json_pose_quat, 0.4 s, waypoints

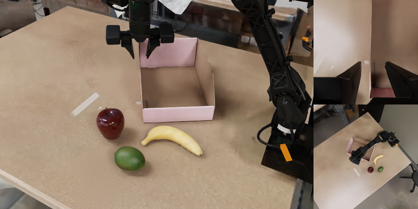R 441 -39 150, 10 -15 -98, -82 -57 0, 36. Camera 9 638 607, 38 -68 -63, -87 -49 2
{"arm": {"position": [0.441, -0.039, 0.150], "rotation": [0.043, 0.881, -0.464, 0.078], "gripper": 0.036}}

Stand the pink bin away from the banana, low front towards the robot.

{"arm": {"position": [0.443, -0.042, 0.135], "rotation": [0.042, 0.880, -0.468, 0.075], "gripper": 0.030}}
